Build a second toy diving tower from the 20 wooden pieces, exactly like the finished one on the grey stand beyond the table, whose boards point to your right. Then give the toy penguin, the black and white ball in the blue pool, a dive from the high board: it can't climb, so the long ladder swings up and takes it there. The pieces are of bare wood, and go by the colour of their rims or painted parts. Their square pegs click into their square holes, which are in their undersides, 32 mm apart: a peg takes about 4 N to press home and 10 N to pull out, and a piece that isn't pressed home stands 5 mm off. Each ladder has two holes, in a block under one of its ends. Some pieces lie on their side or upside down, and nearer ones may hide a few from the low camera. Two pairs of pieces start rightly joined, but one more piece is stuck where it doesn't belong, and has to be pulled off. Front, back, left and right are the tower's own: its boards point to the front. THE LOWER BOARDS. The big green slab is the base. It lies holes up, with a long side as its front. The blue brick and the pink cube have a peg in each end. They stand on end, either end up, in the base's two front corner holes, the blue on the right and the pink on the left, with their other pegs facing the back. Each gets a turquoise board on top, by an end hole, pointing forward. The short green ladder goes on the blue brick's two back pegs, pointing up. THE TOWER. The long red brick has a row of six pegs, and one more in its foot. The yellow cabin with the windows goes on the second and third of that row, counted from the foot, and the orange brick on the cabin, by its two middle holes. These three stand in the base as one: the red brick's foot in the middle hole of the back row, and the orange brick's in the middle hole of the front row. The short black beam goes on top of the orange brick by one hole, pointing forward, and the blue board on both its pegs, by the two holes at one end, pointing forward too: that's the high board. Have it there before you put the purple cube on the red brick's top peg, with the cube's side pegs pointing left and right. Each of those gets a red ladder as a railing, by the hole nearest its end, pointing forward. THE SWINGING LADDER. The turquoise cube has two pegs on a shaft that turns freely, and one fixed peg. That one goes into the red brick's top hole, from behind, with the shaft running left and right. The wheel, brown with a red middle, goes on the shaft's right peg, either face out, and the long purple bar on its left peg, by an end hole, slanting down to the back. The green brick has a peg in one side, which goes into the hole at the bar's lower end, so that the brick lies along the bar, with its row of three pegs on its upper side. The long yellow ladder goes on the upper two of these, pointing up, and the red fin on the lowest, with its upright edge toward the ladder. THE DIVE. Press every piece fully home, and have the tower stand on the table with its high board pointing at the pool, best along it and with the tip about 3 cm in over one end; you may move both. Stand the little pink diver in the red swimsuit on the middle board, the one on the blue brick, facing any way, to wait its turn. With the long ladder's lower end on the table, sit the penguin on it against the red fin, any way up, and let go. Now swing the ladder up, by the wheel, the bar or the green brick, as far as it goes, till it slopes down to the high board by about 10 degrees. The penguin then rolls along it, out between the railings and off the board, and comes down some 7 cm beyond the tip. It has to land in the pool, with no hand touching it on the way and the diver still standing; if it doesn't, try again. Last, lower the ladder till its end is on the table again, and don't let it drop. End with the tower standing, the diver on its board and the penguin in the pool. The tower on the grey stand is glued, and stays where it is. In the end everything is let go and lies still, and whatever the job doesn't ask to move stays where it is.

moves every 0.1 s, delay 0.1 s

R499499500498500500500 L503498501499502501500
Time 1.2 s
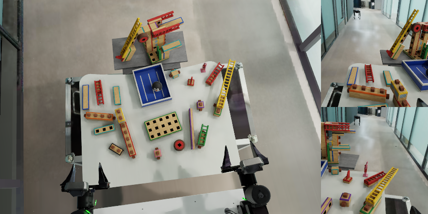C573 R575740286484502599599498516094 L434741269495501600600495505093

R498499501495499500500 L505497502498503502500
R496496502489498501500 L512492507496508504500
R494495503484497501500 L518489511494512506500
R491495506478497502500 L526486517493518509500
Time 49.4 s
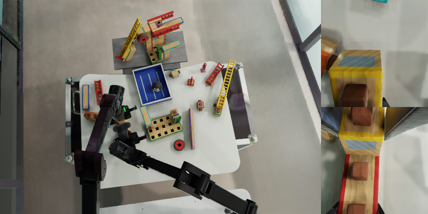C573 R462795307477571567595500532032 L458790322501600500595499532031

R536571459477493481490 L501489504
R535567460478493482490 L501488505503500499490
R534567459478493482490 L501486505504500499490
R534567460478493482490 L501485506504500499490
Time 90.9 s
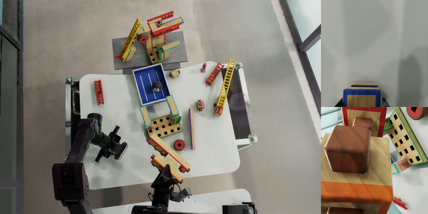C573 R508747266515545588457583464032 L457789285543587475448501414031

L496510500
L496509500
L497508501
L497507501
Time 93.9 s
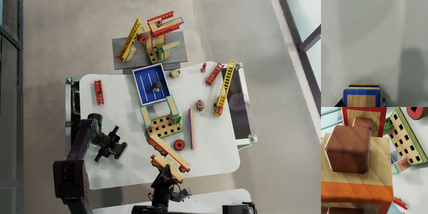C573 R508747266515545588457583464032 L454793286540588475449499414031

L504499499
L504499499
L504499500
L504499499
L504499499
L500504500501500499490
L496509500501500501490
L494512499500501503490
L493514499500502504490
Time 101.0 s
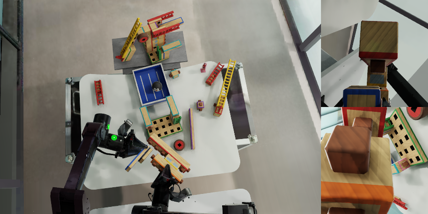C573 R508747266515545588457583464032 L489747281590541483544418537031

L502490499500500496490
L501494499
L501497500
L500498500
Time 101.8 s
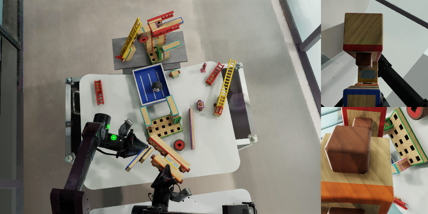C573 R508747266515545588457583464032 L490744281591538483541417537031

L501499498
L503499496501499500490
L504500495
L504501497
L504502498
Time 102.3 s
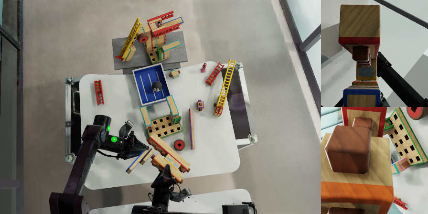C573 R508747266515545588457583464032 L491744279591538484541416536031

L504502497
L504502497
L505502496
L505502496
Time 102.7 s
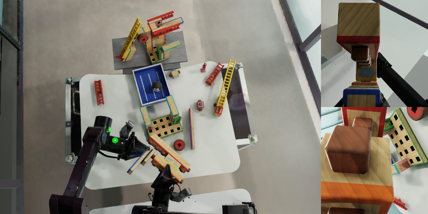C573 R508747266515545588458583464032 L492744279591538485541416536031

L504502497
R498500500 L503501497
L503501497
L503501497
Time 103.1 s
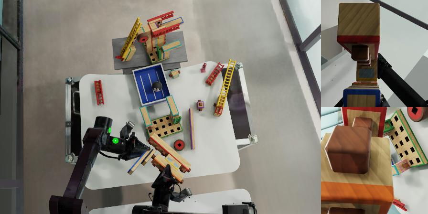C573 R508747266515545588458583464032 L492744279591538485541416536031

L503501497
L503501497
L503501497
L502500498
L501499498
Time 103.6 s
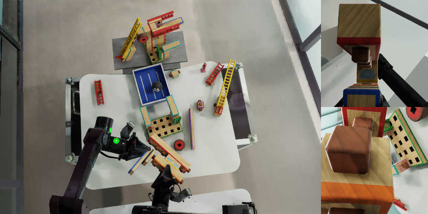C573 R508747265515546588456583464031 L493745278591539484542417536031

hold
hold
R498497503502499501490 L503498497498501499490
R495494504504499503490 L506498493496501499490
R493492506506499504490 L508498491496502499490
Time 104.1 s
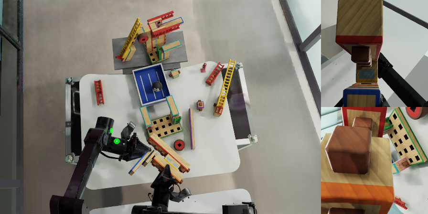C573 R507747266514545588456583465031 L493745277591538483542417537031

R493490507507499505490 L509498490496502498490
R492490506507499505490 L507497491496502498490
R492490506507499506490 L507497492496502498490
R496495503503500503490 L504498496498501499490
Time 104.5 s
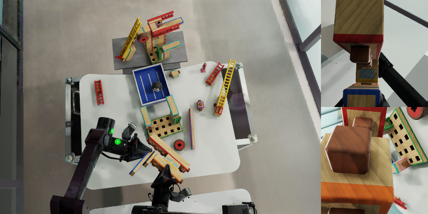C573 R508747266514545588458583464032 L493745277591538483542417537031

R499499500500500501490 L501499500500500500490
R501501498499501500490 L500500502501499501490
R503503498498501499490 L498500503
R502503499 L499501502
R500502499499501501490 L500501500
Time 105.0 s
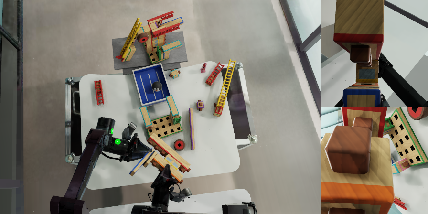C573 R508747266515545588458583464031 L494745277591538483542417537031

R501502499
R501502499
R501502499
R501502499
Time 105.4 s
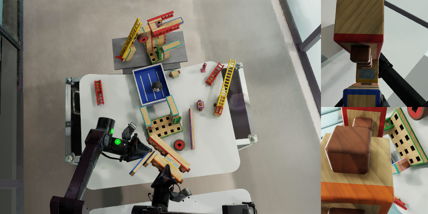C573 R508747266515545588458583464031 L494745277591538484542417537031

R501502499
R500502499
R500502499
R500502500
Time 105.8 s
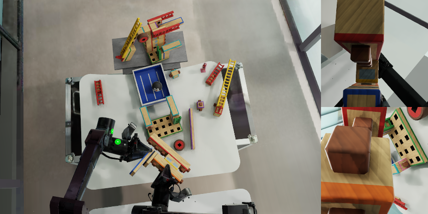C573 R508747266515545588457583464031 L494745277591539484542417537031

hold
hold
L500500501500500500523
L500500500500500500523
L499500501500500500517
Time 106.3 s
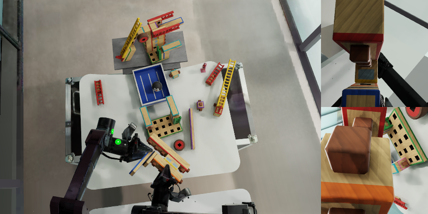C573 R507747266515546588456582464031 L494745277591539483542418538050

R502500499 L498501502
R502499500 L498501502
R502499500 L499501502
hold
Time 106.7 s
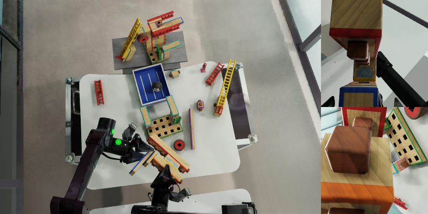C573 R507747266515546587456582464031 L494744277591539483542418538052

R506498496499501501490
R511497493498502503490
R528495487494508510490
R541493485490513516490
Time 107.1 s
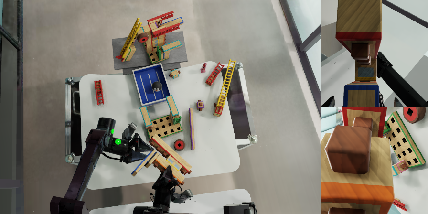C573 R512747263516549586451579463031 L494744277591539483542417537052

R557494486486526527490
R566496489484536535490
R563503490484544539490
R554508490485547539490
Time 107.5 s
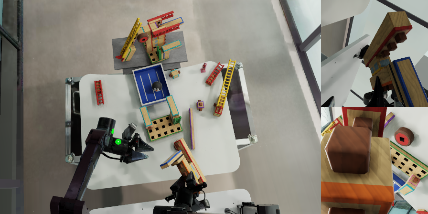C573 R535744259522570568414546480031 L494744277591539483542417538052

R538514487486549539490 L496499501
R528517485486549539490 L492497502
R514518485487550539490 L481493503
R505518485486551539490 L474490503
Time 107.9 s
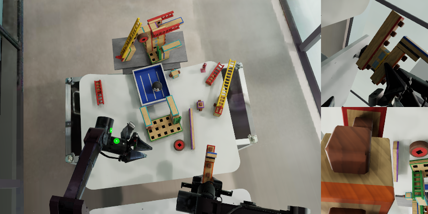C573 R548749255518588543406503535031 L491743278591539484542417537052

R493517488485552539490 L479504512502495500500
R485516489484551539490 L490520521503490499500
R475512492483551539490 L500524526505488497500
R469509494482550539490 L504518526505488495500
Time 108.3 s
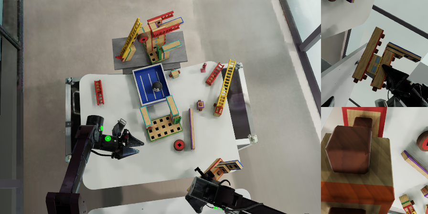C573 R548755252498597523452478585031 L485749285592539494538416539052

R462503500479549540490 L506509522505489493500
R458499504477548541490 L507504518505490492500
R454492510476547542490 L507499513505491491500
R451487513474545543490 L506496510504493490500
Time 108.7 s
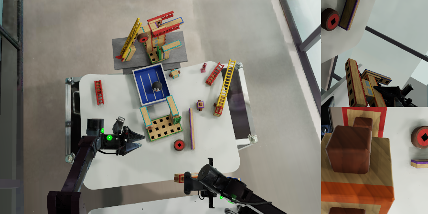C573 R538757254468594514522493597031 L487754291594533509527412540052

R450481517470541545490 L505493505504494489500
R452475521468539546490 L505491500504495489500
R456469524465534547490 L505487495505497489500
R459464526463529548490 L505484491505498489500
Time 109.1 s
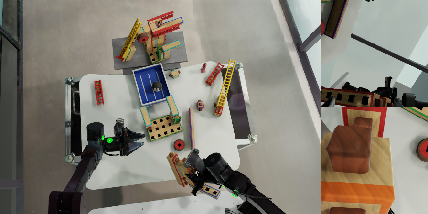C573 R526755263434574513563544564031 L488754291596521517513409539052

R467460523460522548490 L504482484504500489500
R474457520459516548490 L503482479504501489500
R485459512459507544490 L502481474504502490500
R494462505461500540490 L502480470505502490500
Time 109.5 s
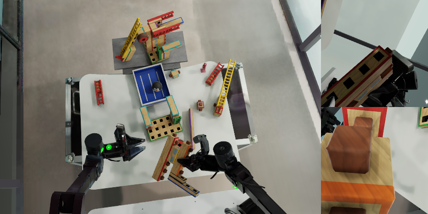C573 R519748273409540512541591507031 L489750284598508519501407537052

R501469496467493531490 L502479465505503491500
R505474489474489524490 L502479460504503491500
R505479486484488517490 L507481464503503493500
R504484486491489512490 L512482470504503494500
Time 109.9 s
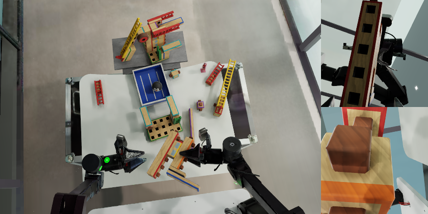C573 R521743275401516503514594469031 L490744271599497515492406534052

R502486488498490508490 L515488485503502497500
R500488489502492506490 L514492497
R500489489504492505490 L508496503
R500490490505493504490 L503498503
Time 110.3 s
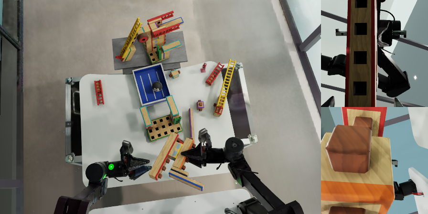C573 R521742274401511501510593464031 L495741267599495511492406533052

R500491490504493504490 L501498502
R500491490504493504490 L501498501
R500492492504494503490 L500498501
R500496495502496502490 L500498501
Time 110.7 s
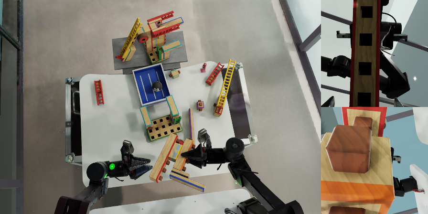C573 R521740272400509496510594467031 L495741267599495512492406533052

R500498498 L500498500
hold
hold
hold
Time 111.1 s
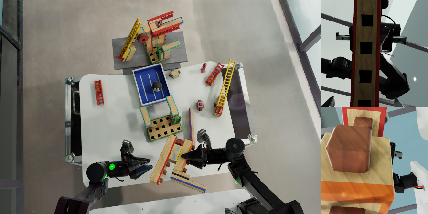C573 R521740272400508495509594469031 L495741267599495513491406532052

hold
L511500501
L523499503
L529499505
